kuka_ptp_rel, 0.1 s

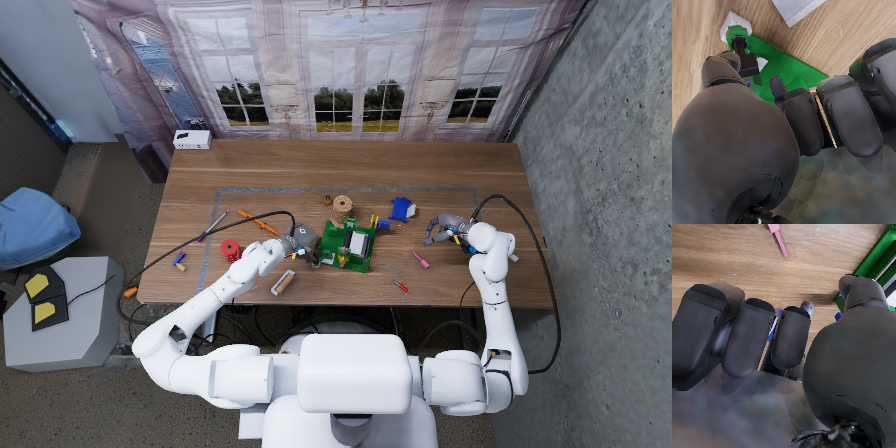R joints -57 -37 11 -126 -34 -28 77, 474 -269 181, -21 39 -90, -85 37 37, 31, tips -66 -140 233, -63 -180 234, -26 -135 139, -12 -144 129, 5 -151 122. L joints 43 61 36 -124 40 5 -29, 466 106 85, 1 2 -100, 95 -31 0, 36, tips -71 145 219, -70 190 219, -32 147 125, -13 153 117, 9 153 118. Camera -107 31 1335, 48 0 -88, 1 -100 1

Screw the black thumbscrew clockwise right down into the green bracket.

R: GRIP(31.1)
L: PTP_REL {A1 0.92, A2 -3.72, A3 2.14, A4 -2.56, A5 6.40, A6 10.12, A7 -4.43}
L: GRIP(38.0)
